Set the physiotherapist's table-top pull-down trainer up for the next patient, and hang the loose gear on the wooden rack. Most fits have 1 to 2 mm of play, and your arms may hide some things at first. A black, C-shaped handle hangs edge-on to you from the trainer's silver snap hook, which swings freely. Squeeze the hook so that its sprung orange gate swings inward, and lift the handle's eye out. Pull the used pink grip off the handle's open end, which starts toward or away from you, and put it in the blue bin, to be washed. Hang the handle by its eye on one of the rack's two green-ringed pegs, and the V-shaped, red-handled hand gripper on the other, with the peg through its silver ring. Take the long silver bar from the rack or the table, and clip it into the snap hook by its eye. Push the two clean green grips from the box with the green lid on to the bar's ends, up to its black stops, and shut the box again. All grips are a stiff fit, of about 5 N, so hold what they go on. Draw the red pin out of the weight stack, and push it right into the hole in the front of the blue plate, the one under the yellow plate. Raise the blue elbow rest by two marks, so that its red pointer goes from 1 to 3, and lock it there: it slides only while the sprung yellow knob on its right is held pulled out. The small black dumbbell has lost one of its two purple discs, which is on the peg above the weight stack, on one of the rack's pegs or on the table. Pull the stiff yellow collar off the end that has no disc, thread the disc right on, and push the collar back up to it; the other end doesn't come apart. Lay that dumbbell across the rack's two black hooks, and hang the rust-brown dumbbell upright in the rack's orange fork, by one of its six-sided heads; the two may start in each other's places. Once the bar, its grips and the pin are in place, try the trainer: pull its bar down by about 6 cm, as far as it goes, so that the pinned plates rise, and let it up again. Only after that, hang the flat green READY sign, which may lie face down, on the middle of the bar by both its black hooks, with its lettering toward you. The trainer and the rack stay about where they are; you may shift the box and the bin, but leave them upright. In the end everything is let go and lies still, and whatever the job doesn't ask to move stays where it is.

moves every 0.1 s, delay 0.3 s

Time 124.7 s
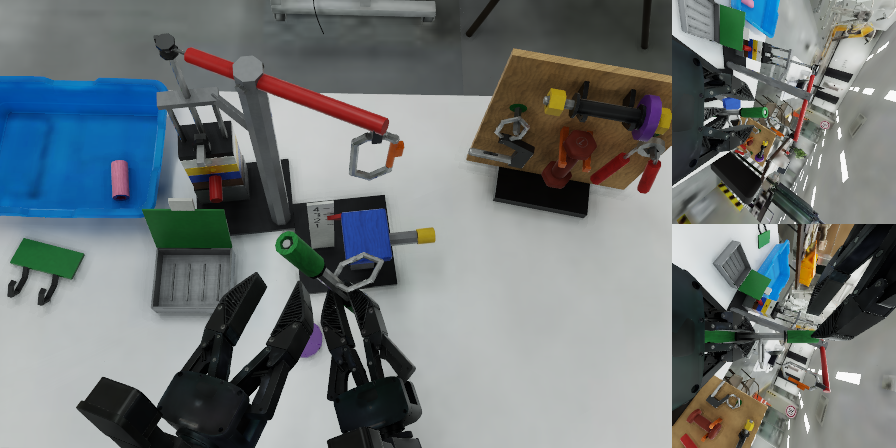C570 R503692299472511595588464530015e589649198 L489663294539522589587458473048e409633172

L503502507
L506504513
L509504519
L510504522501501500500
L508502519
L505500515
L503500508500500500464
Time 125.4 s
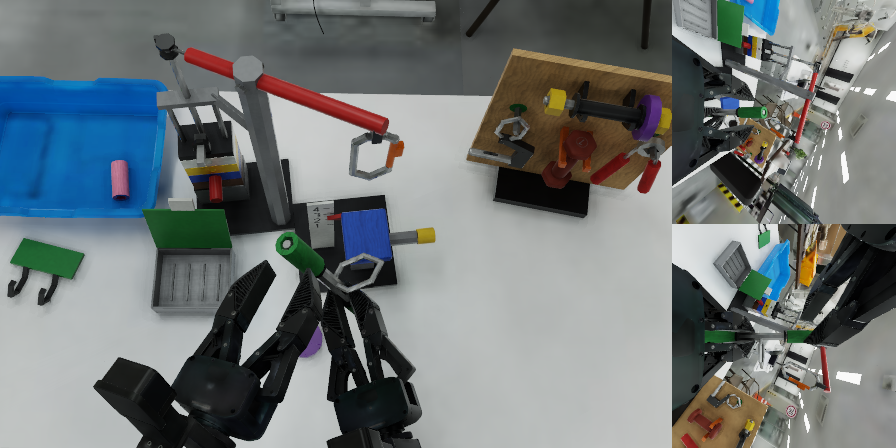C570 R503692299472511595588464530015e589649198 L492666300539522589586458472048e412637176

L502499503500500500464
L501500501500500500472
L501499500500501500487
L501499500500501500487
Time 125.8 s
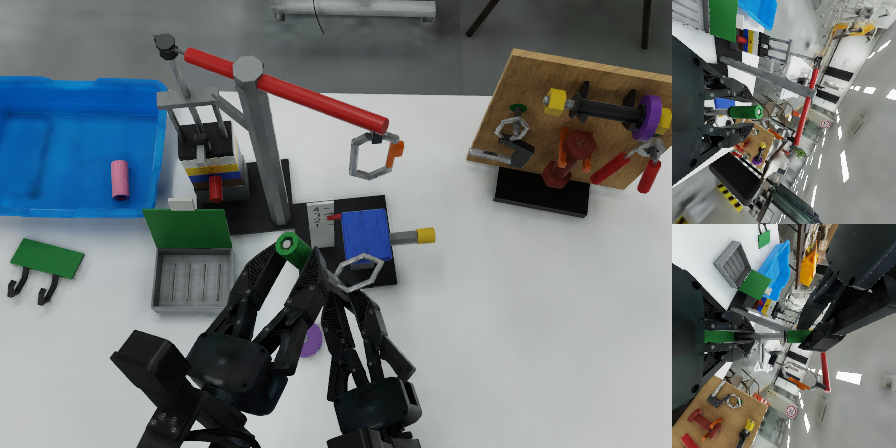C570 R503692299472511595588464530015e589649198 L493666303539522589586458472033e415640179

L501499500501501500487
L502501500
L503503500
L503505499
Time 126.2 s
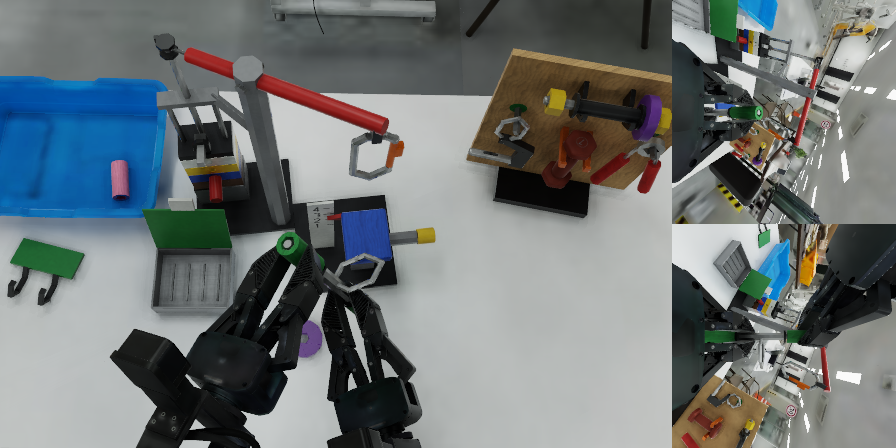C570 R503692299472511595588464530015e589649198 L493666303540522589586458472026e415640179

L503506499
R498499499 L503505499
R498499499 L503504498
R498498499 L502504498
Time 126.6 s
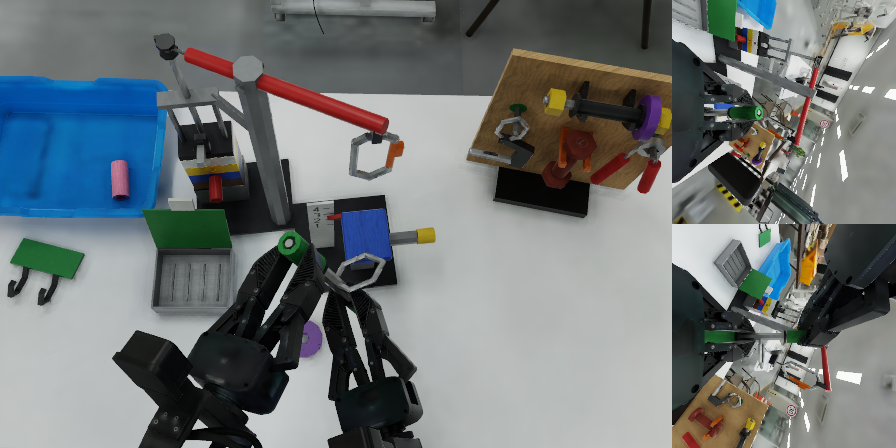C570 R503692299472512595588463530015e589649198 L494666304540521589586458471026e415641179

R497498499 L502504498
R497498499 L502503498
R498498499 L502503498
R498498499 L502503498
R498498499 L502503498
R498499499 L502504498
R498499499 L502504498
R498499499 L502503498
L502503499
L502503499
L502503498
L502503498
L501503499
L501503499
L502503498
L502503498
L501503499
L501503499
L502503498499500500514
L502503498499500500510
L501502499499500500507
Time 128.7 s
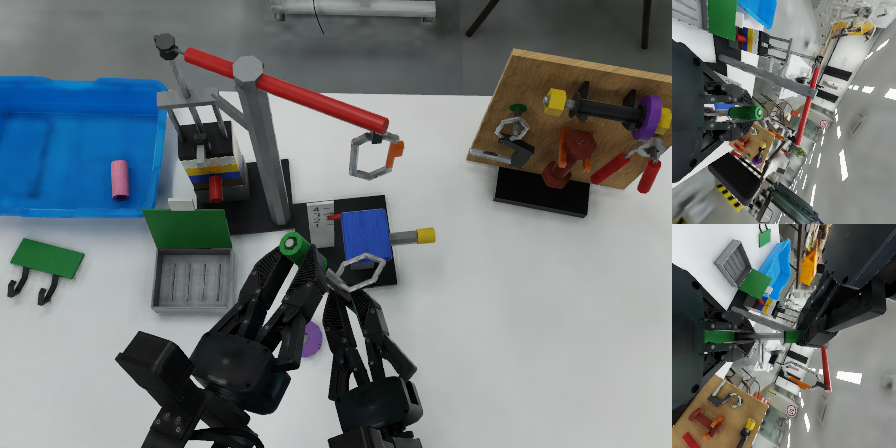C570 R503692299472512595588463530015e589649198 L494667304540521589586458471026e416641179

R505502503
R505502503
R504502503
R503502502
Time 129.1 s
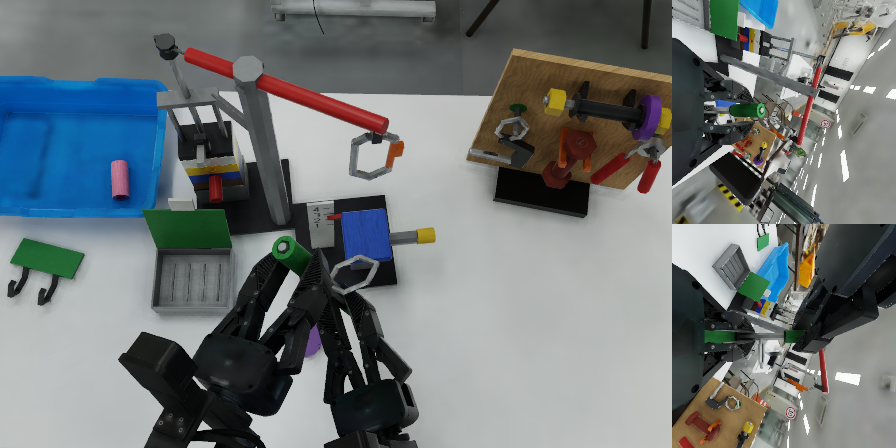C570 R501691298471511595588464531015e589649197 L494667303540521589586458472035e416641179

R506499505502500496490 L497498493500500500510
R509495508503499492490 L494497487500500500510
R519489517508498482490 L492496483500499501508
R527486523512498473490 L492495482500499502500
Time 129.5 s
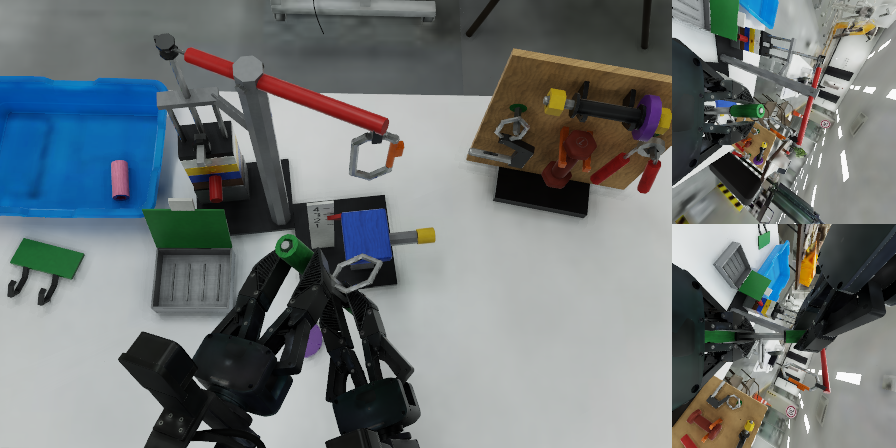C570 R503692299472511595587462530015e590649198 L494667302540521589586458472037e415640178

R539485534516498463490 L500491498499496505540
R545486539518498457490 L506489514498493508540
R541485542518499459490 L521477529498489511531
R532484541516499463490 L529473537498486514513
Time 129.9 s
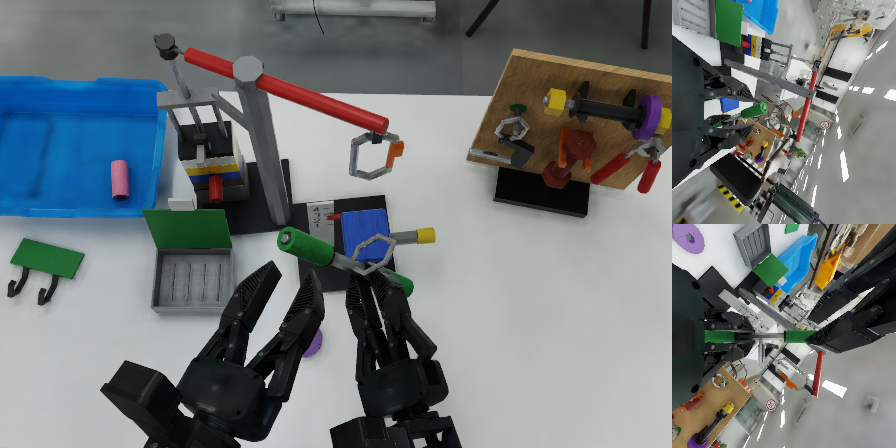C570 R514688308473509596564428525015e596646203 L491666298536525590589462475052e416639177

R520483536512499470490 L538465540500485514500
R513484532510500476490e502497519 L540467538500485515500
R505487522507500485490e498500511 L537471530499489511500e562517561
R503493514504500491490 L531476525499492509500e545507556
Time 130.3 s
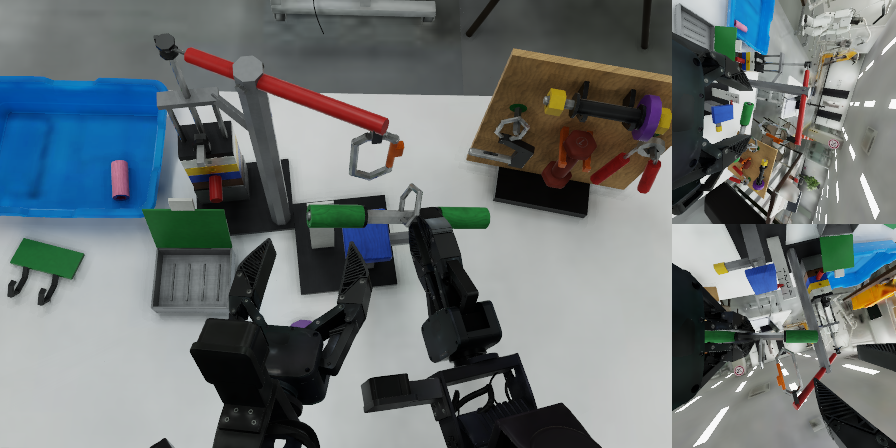C570 R527683322475504597520403509015e603643212 L498661308514534593598480493083e430648185

R501496506502500496490 L520482518501495507500
R500499502 L515487512501497504500
L506495505e500500522
L503496504e497500512
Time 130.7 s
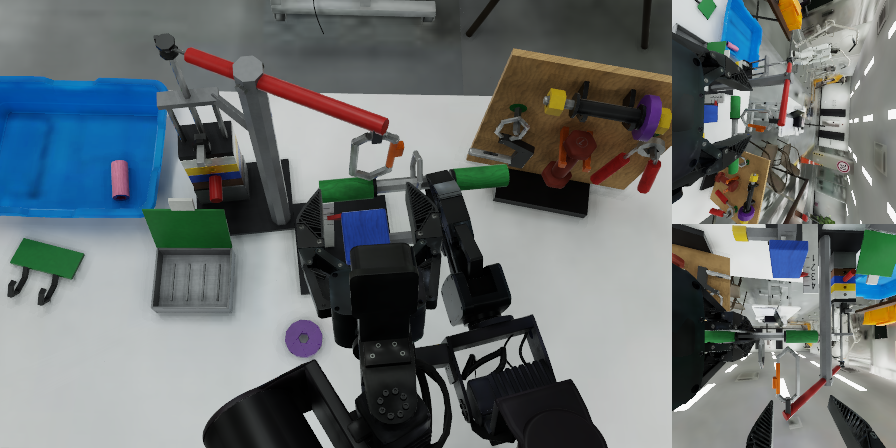C570 R530678330475501597500400501015e603642217 L511652319492536593600498510084e454656206

L501499502
L501500500
hold
hold
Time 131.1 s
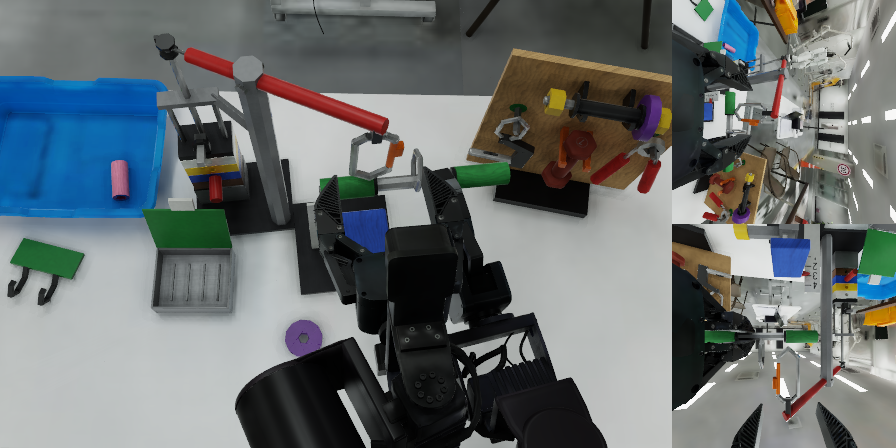C570 R530679330475501597500400501015e603642217 L512651320490536593599500511084e456655212

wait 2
L499502507500500500488
L498505513500499500488
L496506518500499500490
L496507520e487499525
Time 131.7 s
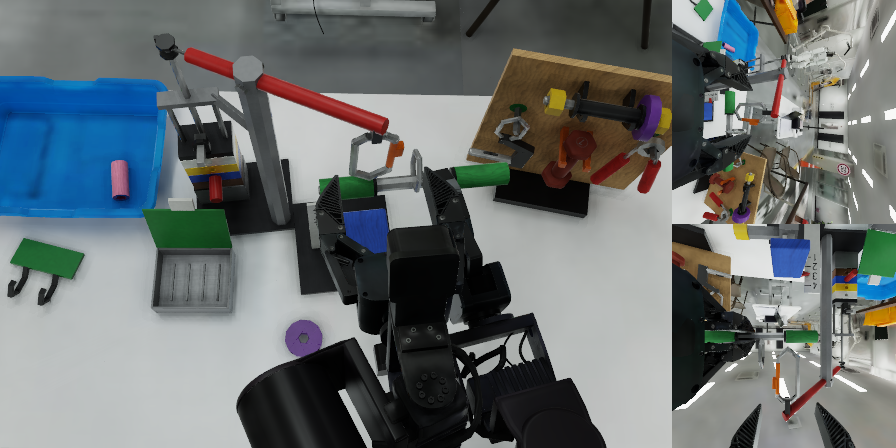C570 R530679330475501597499400501015e603642217 L513651320490536593599500511082e456655213

L496505517e484498526
L495502516
L500501507501500500460
L500501502500500500460
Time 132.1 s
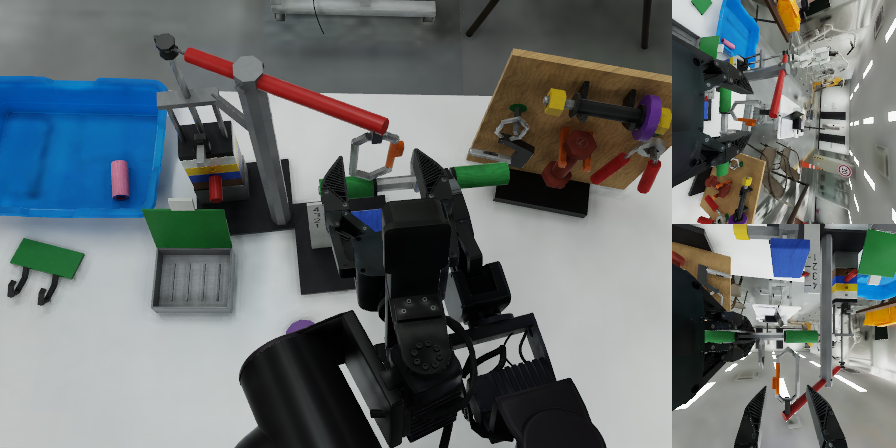C570 R530679330475501597499400501015e603642217 L512654326489537592599499512072e455655217

L500500501500500500465e497500504
L500499501500500500482
L500499501500500500484
L500499501500500500484
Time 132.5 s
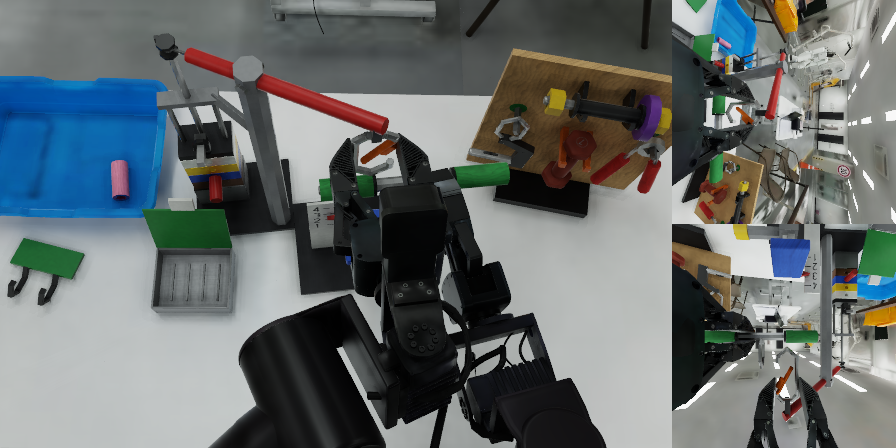C570 R530679330475501597499400501015e603642217 L511655329489536593599500512047e453655221

L500499501500500500484
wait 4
R500498501
R499497502
R499495503500499500490
R499495504
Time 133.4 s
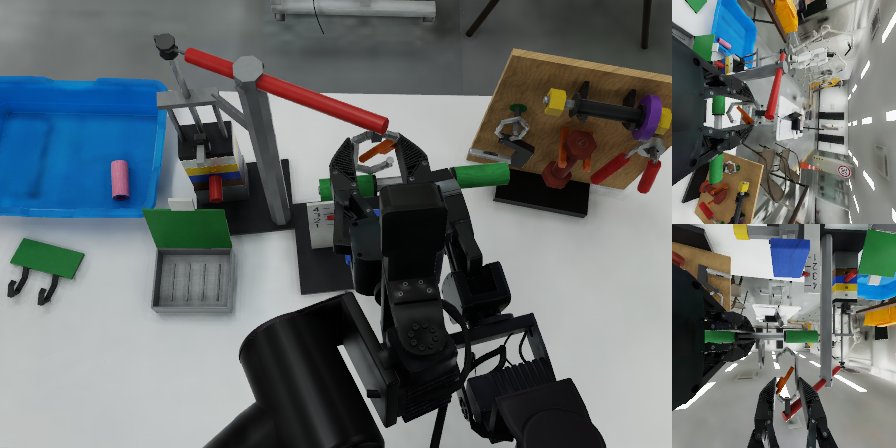C570 R530679330475501597499400501015e603642218 L511655329489536593599500512047e452655222

R493496502
R486498499
R478499496
R475500496
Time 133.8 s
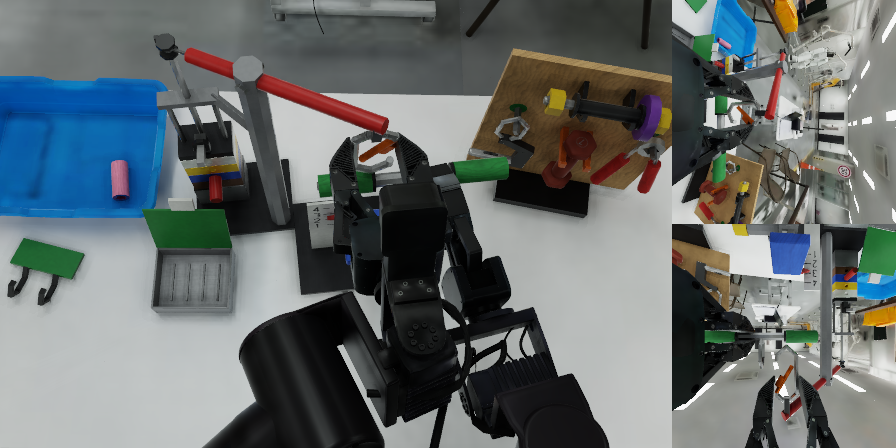C570 R529677331475501597499400501015e603642218 L511655329489536593599500512047e452655222

R478499497
R482499497
R491500499
R496500499
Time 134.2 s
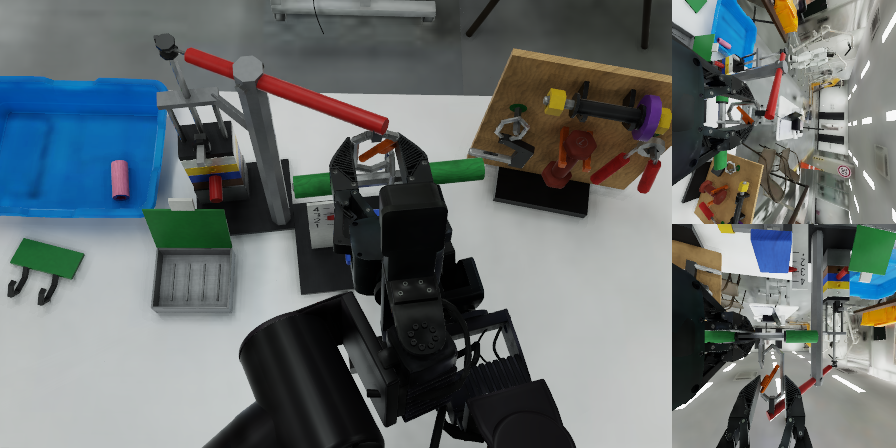C570 R520677330475501597499400501015e598645219 L511655329489536593599500512047e452655222

R499507500
R498513501
R498517501
R498515501
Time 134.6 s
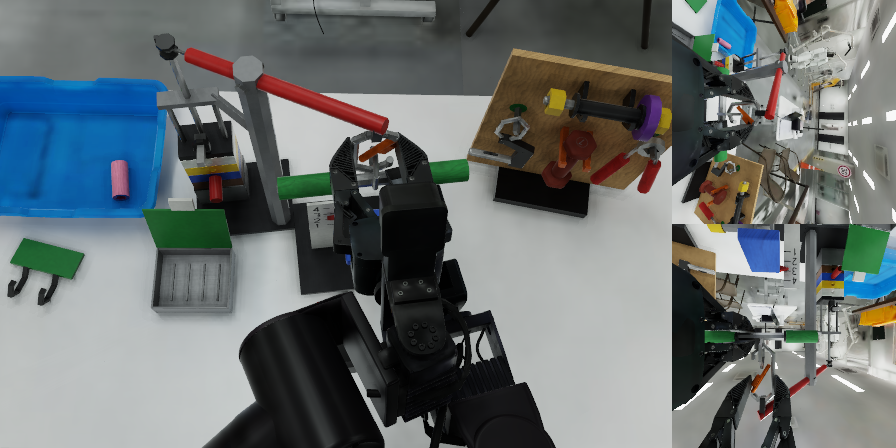C570 R518677330475501597499400501015e595646220 L511655329489536593599500512047e452655222

R500509501
R501503501
hold
hold
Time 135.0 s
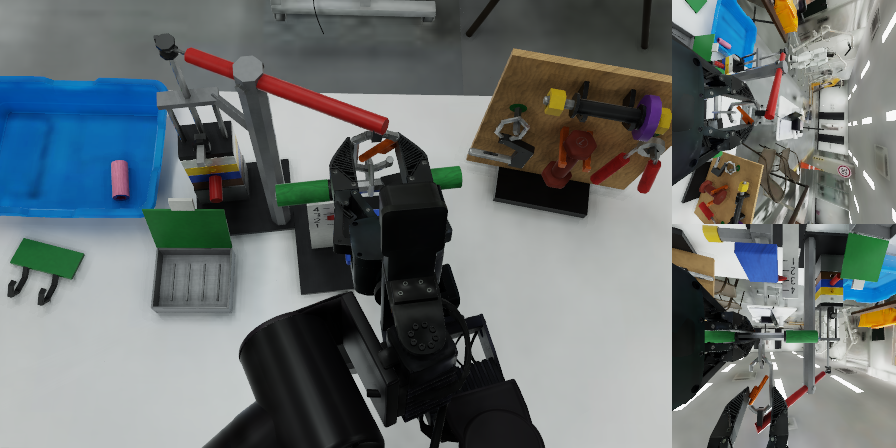C570 R517683330474501597499400501015e593647220 L511655329489536593599500512047e452655222

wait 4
L500500500500500500521
L500500500500500500521
L499500500500500500518
L499504499499500500506
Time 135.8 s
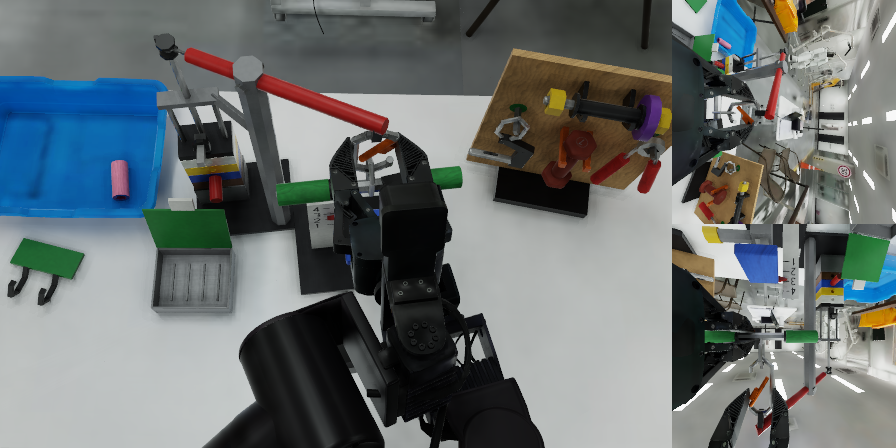C570 R517683330475501597499400501015e592648220 L511654329489536593599500512049e452655222

L499505498
L499505499
L499504499
L499502499
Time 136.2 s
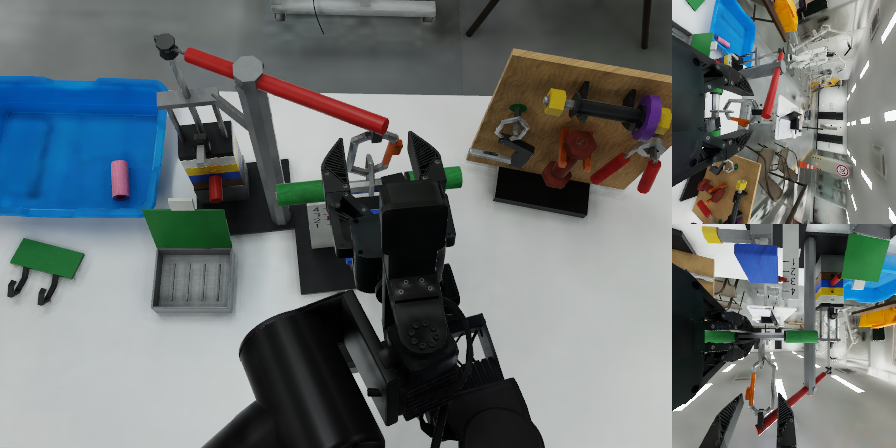C570 R517683330474501597499400501015e592648220 L512653329489535593599499512067e452655222

R500508499 L501498490
R500516498 L503493482
R499529496 L505493479
R499539495 L505494480e495501495
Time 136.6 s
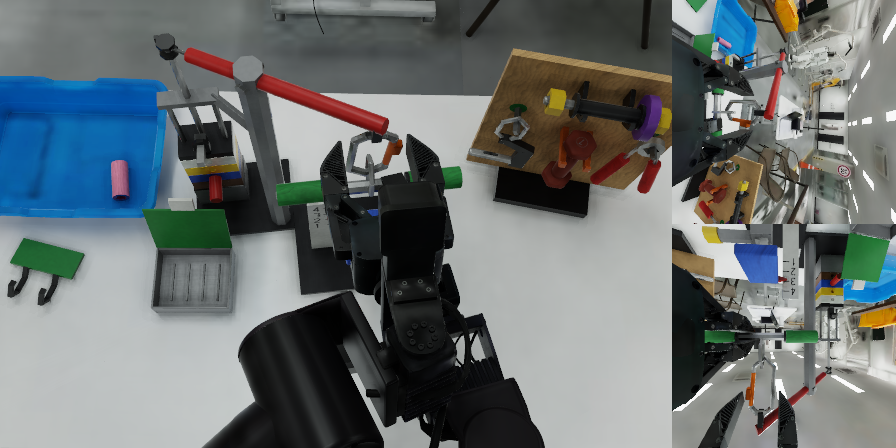C570 R517683330475501597499400501015e592648220 L511654329489536593599499512067e452655222

R500543493497501499490 L503497488e495500500
R502541493496501498490 L503498497
R501530495497500499490 L501497500
R502524496497500499490 L501498500
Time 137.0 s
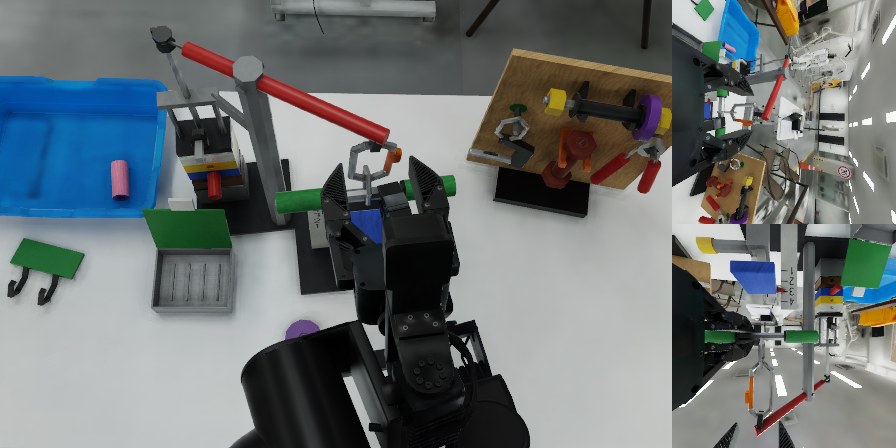C570 R517691330474498597500400498015e588649220 L512652321489536592599500512067e451655219

R502516498 L501498500
R503512498
R503510498
R503510497
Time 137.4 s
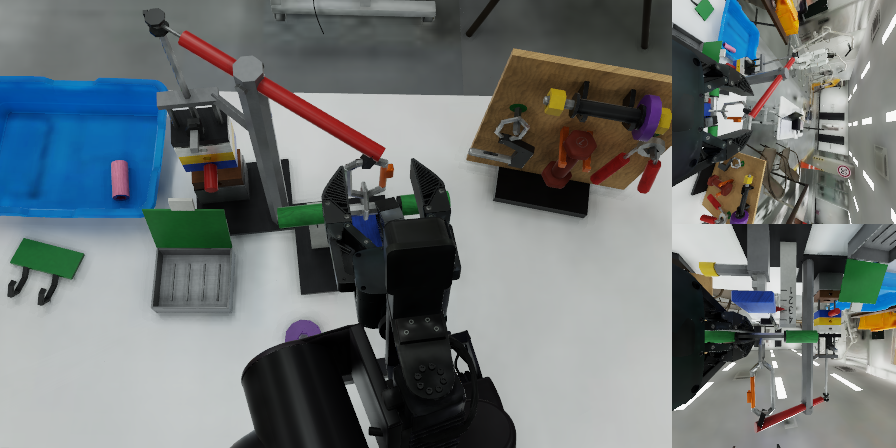C570 R516699329474498597500400498015e584651220 L512652321489536593599499512067e451655219

R503510497
R503510497
R503510498
R503510498
R503510497
R503509497
R503509497
R503510497
R502509497
R502508497
R502508497
R502508497
R502508497
R502508497
R502508497
R502508497
R502508497
R502508497
R502501497 L494505498499502502460
R502494497 L488510496498504504460
R501481497 L472522492495508508464
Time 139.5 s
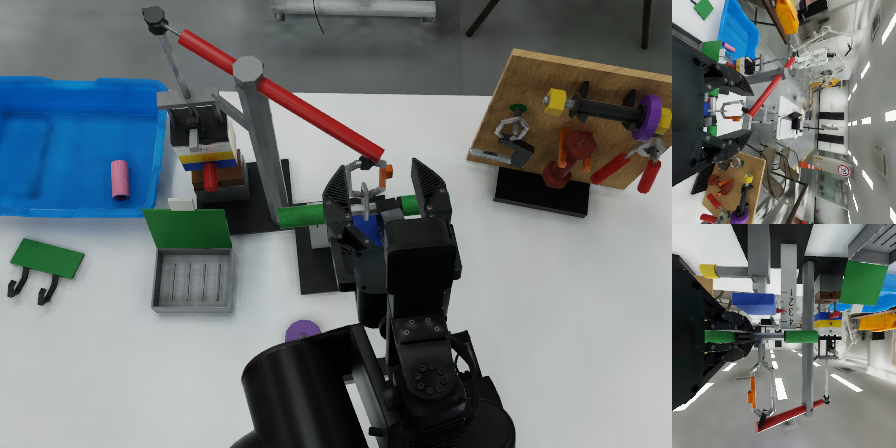C570 R516700329474499597500400499015e584651220 L512651321489536593599499512067e449655219

R500473497 L460532489492512511482
R500474497 L448540488490515515493
R500479496 L445544487488518518500
R500488496 L442546490487521521500
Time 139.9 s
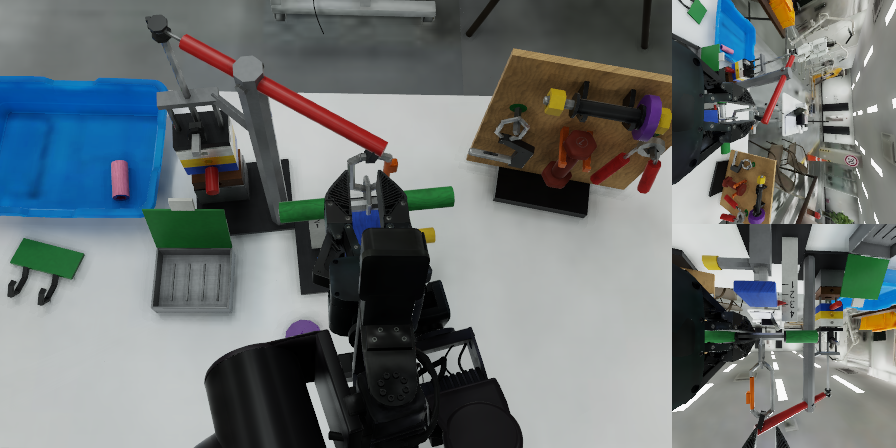C570 R517694329475500597499400500015e587650220 L506657318496540591600507501027e440654219

R499492496 L443546493486523523500
R499495497 L442545503485525526500e444457527
R498497498 L443544509484527527500
R499499499 L442540521484528528500
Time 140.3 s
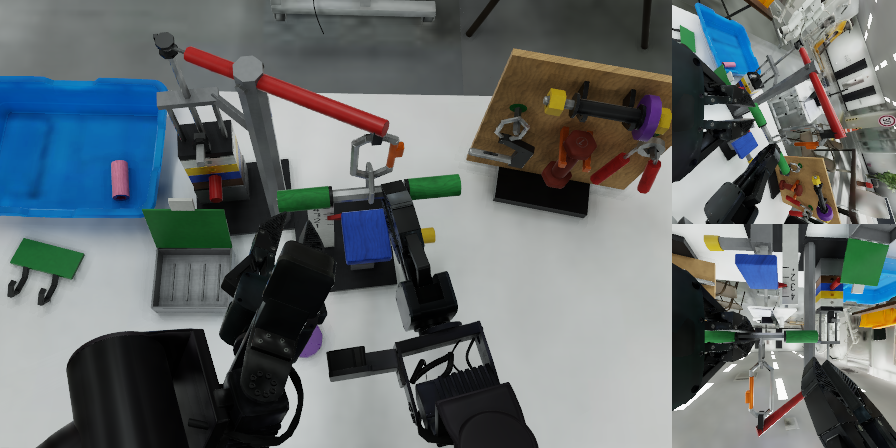C570 R517685329475501597499400501015e591648219 L485680312512561579587532462023e410643222

R499499499 L443538528483529529500
R498499499 L447528537486527527500
R498499499 L452522540487525524500
R499499499 L462514538490520519500
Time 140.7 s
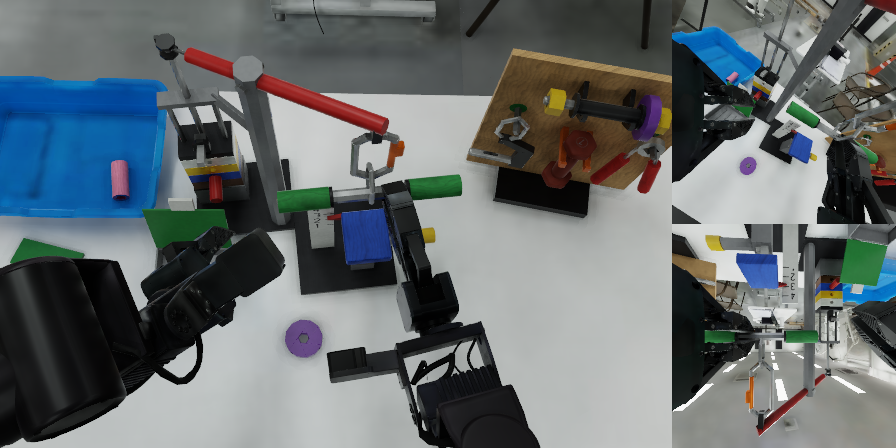C570 R517685329475501597499400501015e592648219 L465700316513584553546542422023e396624238

L471509534493515515500
L483506523496510509500
L489503515498506506500
L496501507499503503500
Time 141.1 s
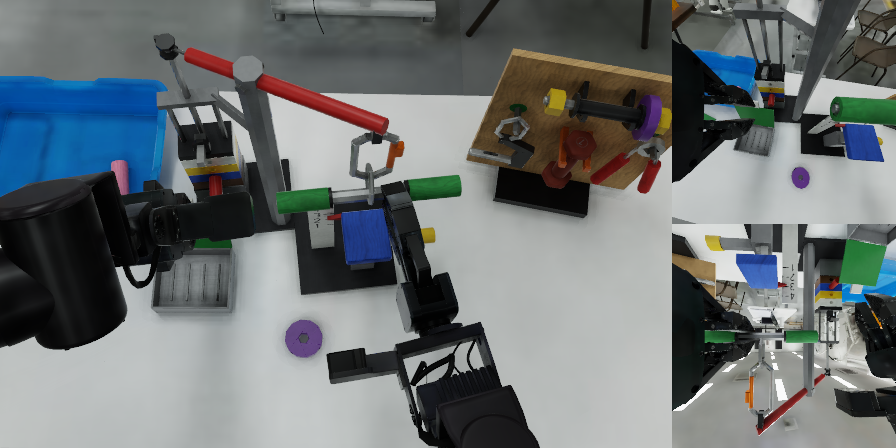C570 R517685328475501597499400501015e592648219 L450709328502593536509535407023e397610254

L500500504
hold
hold
hold
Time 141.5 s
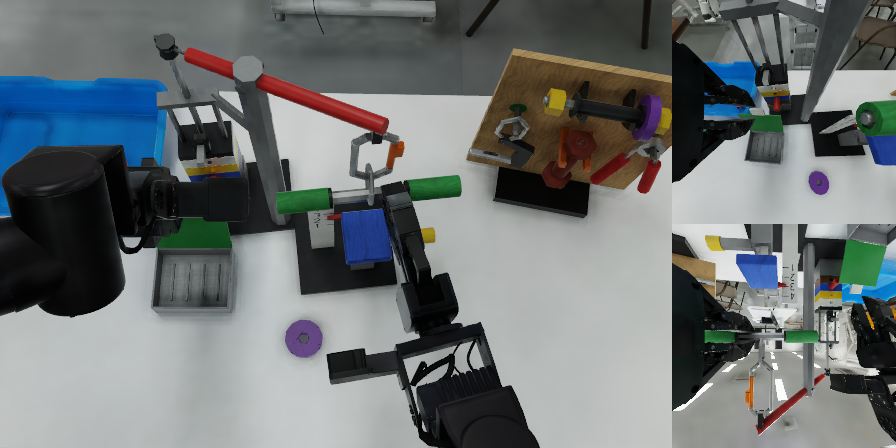C570 R517685328475501597499400501015e592648219 L447710332499594534502534406023e399607259

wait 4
R499499500500500500514 L500507503499501500500
R499499500500500500510 L499514507
R500500500500500500508 L498522509
L499528508
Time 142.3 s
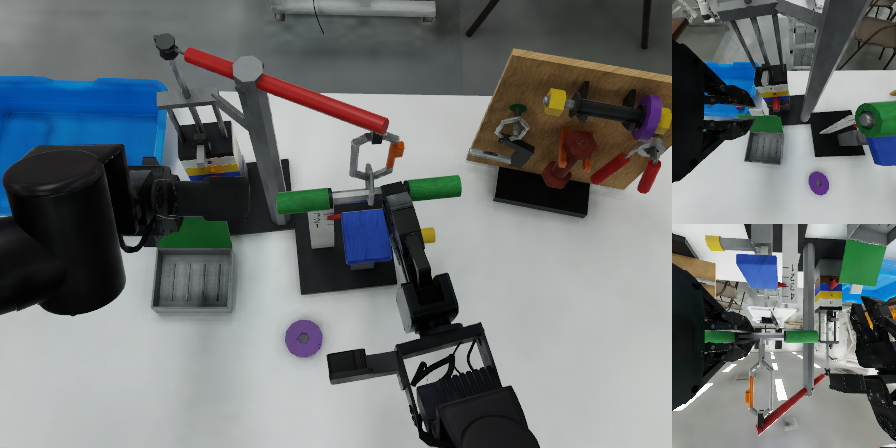C570 R517685328475501597499400501016e592648219 L447710333500594534501534406023e400608259

R503501492500501500515 L500522500500500500500
R506501484500501500515 L500513492502500500500
R511502476499500500512 L501505476509500500500
R516501474499501500505 L500501462514500500500
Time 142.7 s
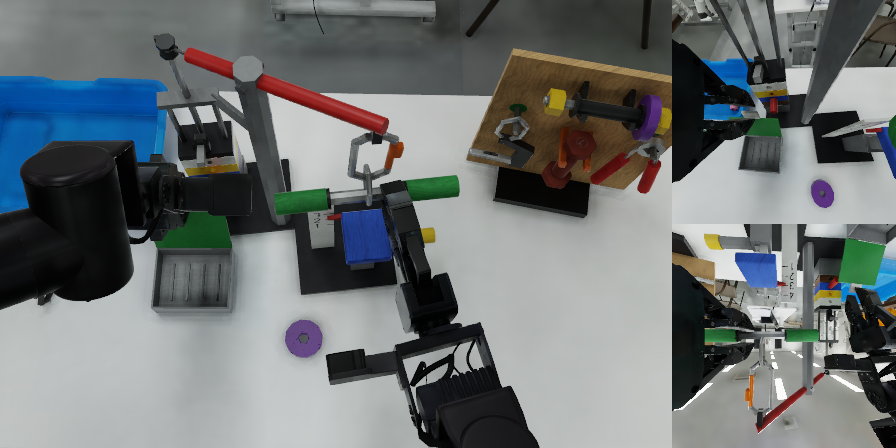C570 R517684328475501597499400500026e592648218 L447718337499594534501534406023e403611260

R532499489497504499508 L502510446517500500500
R545498503495507500506 L501519441521499500500
R560494517496511499505 L502534438522500500500
R565494521495512499500 L501544442522500501500
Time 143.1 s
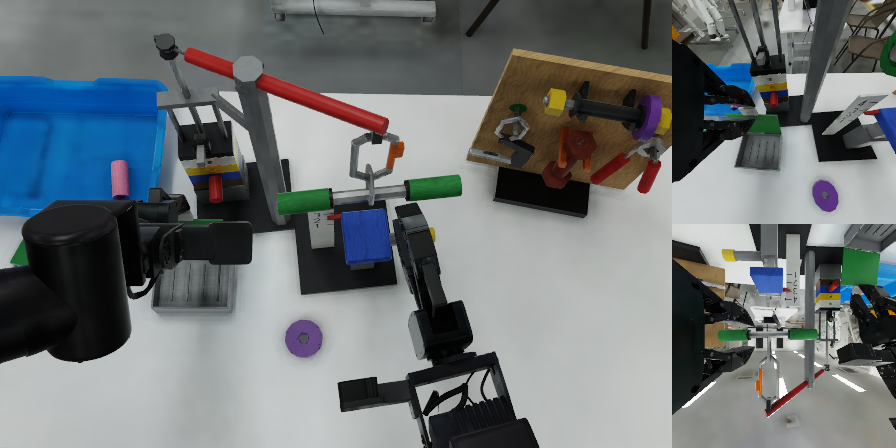C570 R524684319477503597499400503040e598645213 L447718328499583555500555417023e398617250

R566493526494513499500 L501549453520499501500
R565491529494514499500e512491499 L502549463518499500500e530544463
R562491530494514500500e508494501 L500541476514499501500e531536472
R563493530494514500500 L498536481509499501500
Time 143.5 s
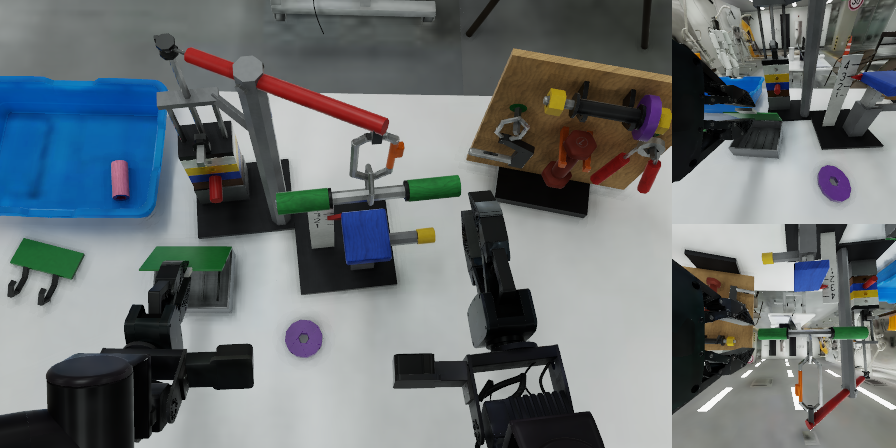C570 R549683327494511599500401511045e606641211 L447730310500558582501582442023e399630234

R554493528496512499500 L500523491507499500500
R546491526497510499500 L499517495505499501500
R531495518498507500500 L500507494503500501500
R521495513499505499500 L500500490
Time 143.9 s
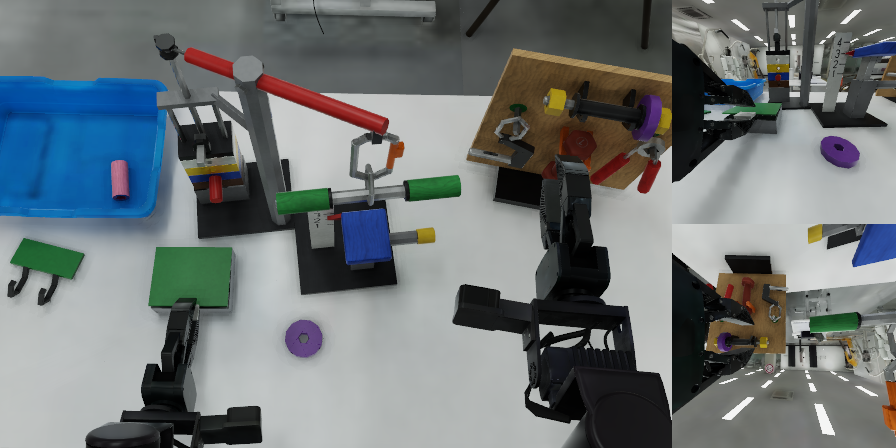C570 R573681337512520597503402520045e609638213 L447743304500543590501590457023e409642225

R510499506 L499494483
R503497503 L499491477
L499492476
L499493478
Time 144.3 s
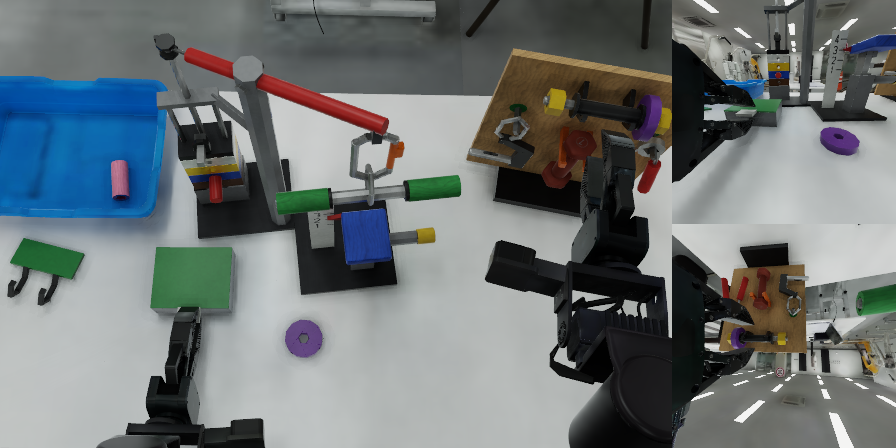C570 R582680342519523596503403523045e610637216 L448744302500540592501592460023e412644223

L499496487
L499500494
L499500499
L498500499
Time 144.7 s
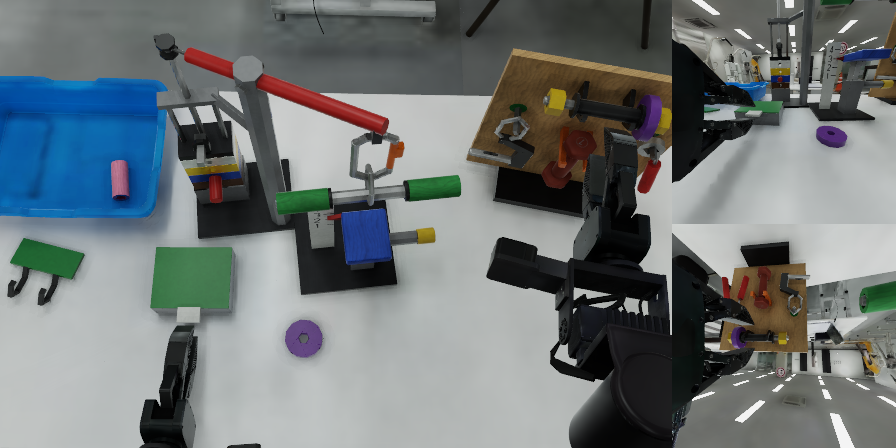C570 R582680342519523595503403523045e610637216 L448741294500540592501592460023e408643220

L498500499
hold
hold
hold
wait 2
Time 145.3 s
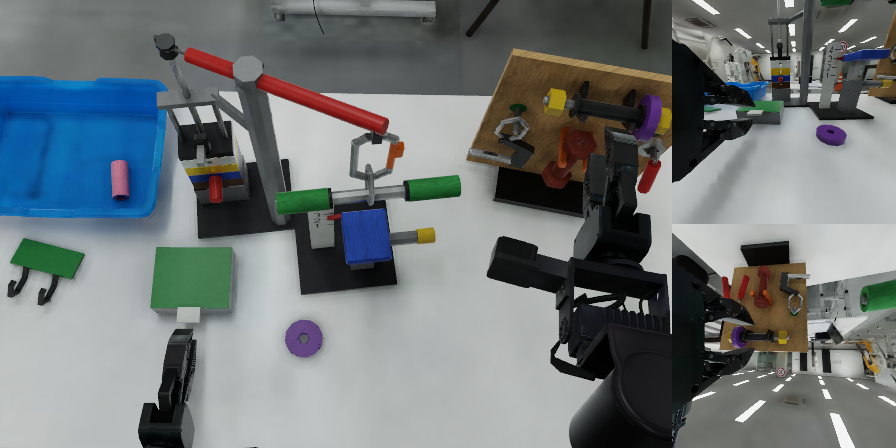C570 R582679342519523595504403523045e610637217 L447740293499540592500592460023e407642219

R501502509501500500492
R502504518501499500492
R503505527500499501494
R504505531
R504503526
R502502518
R500502509501500500469
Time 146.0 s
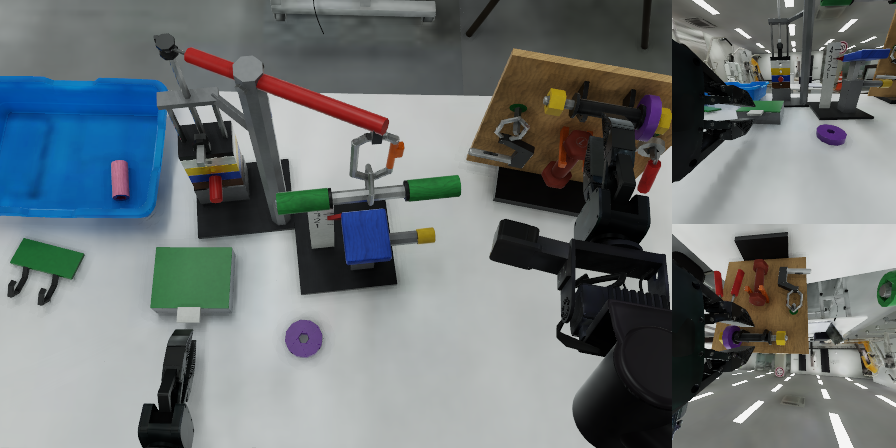C570 R584681350518522596503403522038e609638220 L447740293499540592500592460023e407642219

R499501503500500500469
R499502500500499500477
R498501500500499500488
R500502499500500500488
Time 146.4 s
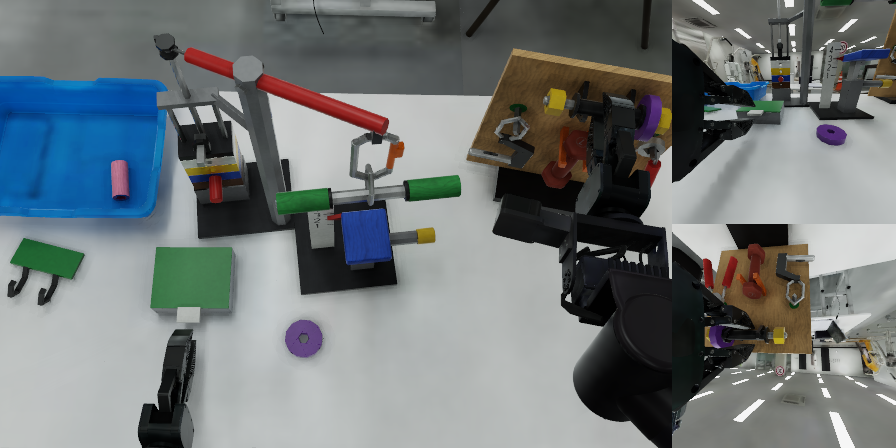C570 R585682356519522596503402521024e607638224 L447740293499540592500592460023e407642219

R500502499500500500488
hold
hold
hold
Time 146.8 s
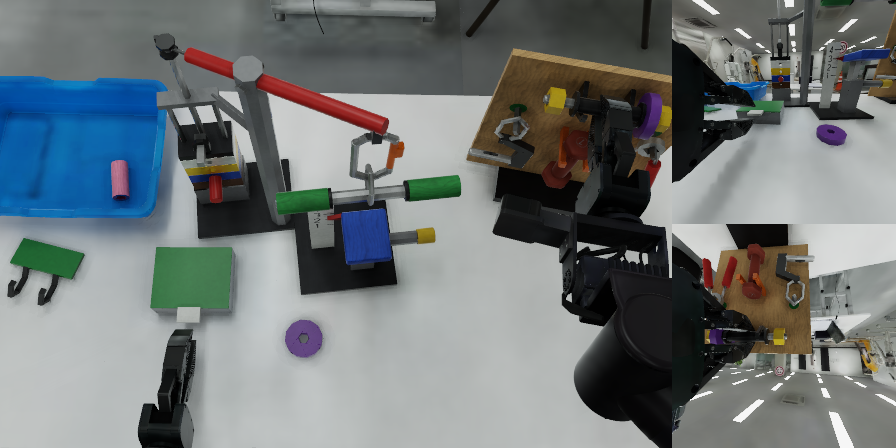C570 R585682356518521596503402521019e607638224 L447740293499540592500592460023e407642219

R499493500 L505497500500500496528
R499486500 L510494500499500492528
R501481501 L521487501498501483522
R501481501 L529481501496501475508
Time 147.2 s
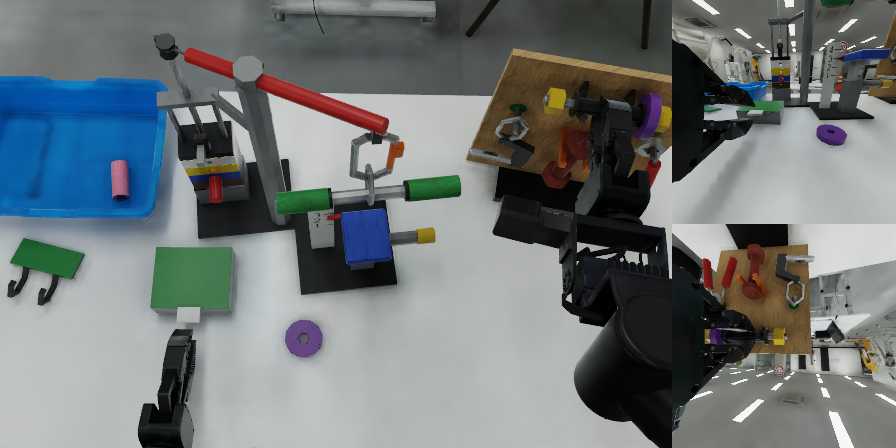C570 R585682356518522596503402521019e607638224 L448740293500540592501592460026e407642219

R500486493 L539471503493501467500
R499492484 L547465505491502461500
R494502468499499501490 L551460506488501458500
R490506458499498502490 L550461506485501459500
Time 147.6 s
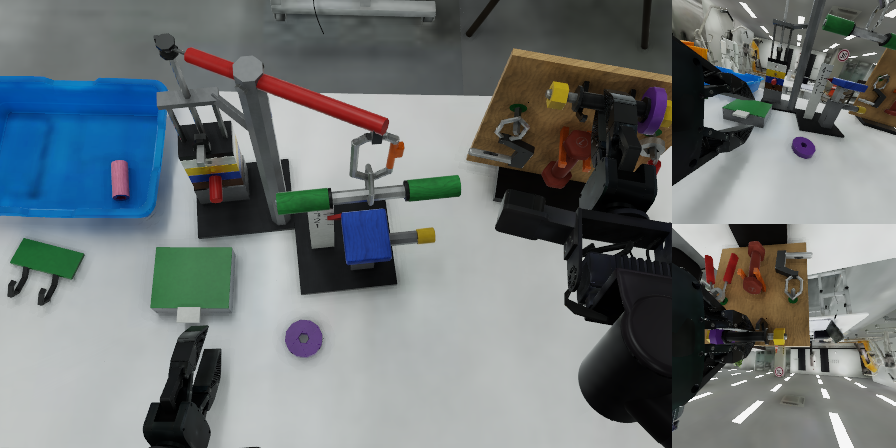C570 R584677355518522596504402522019e609637223 L458735292513544589527585454050e401638219

R479520457497492506490 L553459507482501460500
R470532460494487510490 L552460506480500461500e497498497
R465536461491483513490 L547462507480500467500e500501498
R461536461491481515490 L542469503480501472500
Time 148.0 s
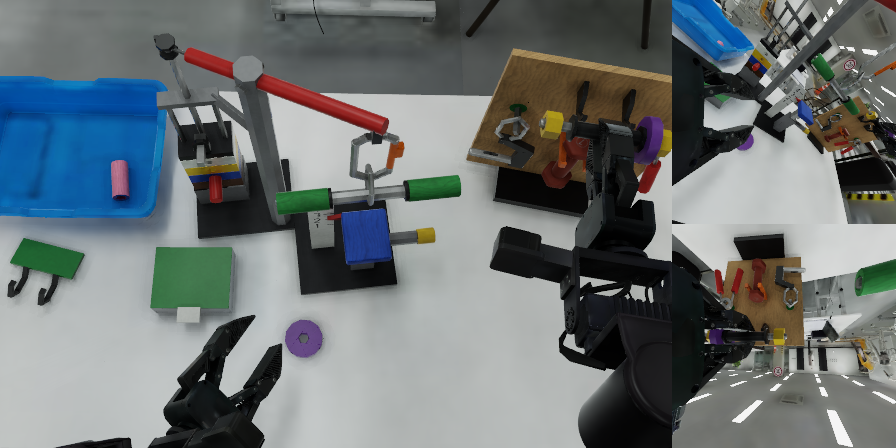C570 R577679341511524597507403523019e613634215 L483719292546548575569534436050e395632219

R459535463489480516490e512487488 L536473503484501478500
R457537465487479516490 L529477504487500483500
R455534470486479516490 L520484504491500488500
R453534473484479516490 L513489504495501493500
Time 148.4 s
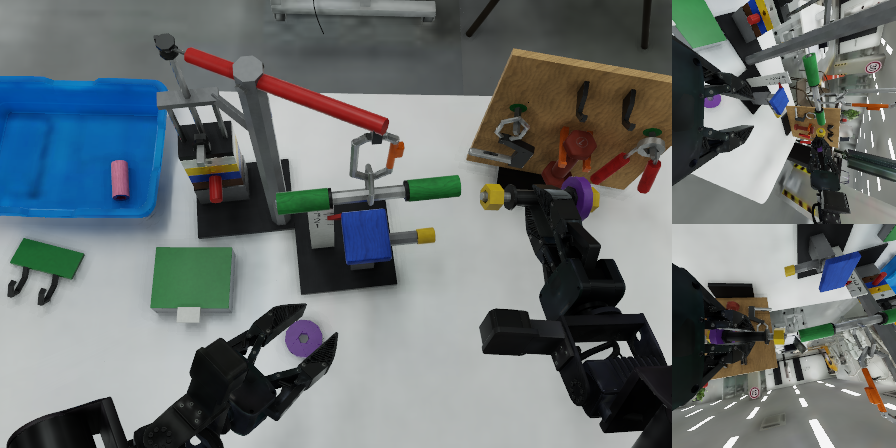C570 R561692327482534592519409537019e618630208 L499707292564546562573488433050e394631219

R452531478485480515490 L506495502498501497500
R452530481486482514490 L503496502
R460526485489486510490 L502498501
R466522489491489508490 L502498501
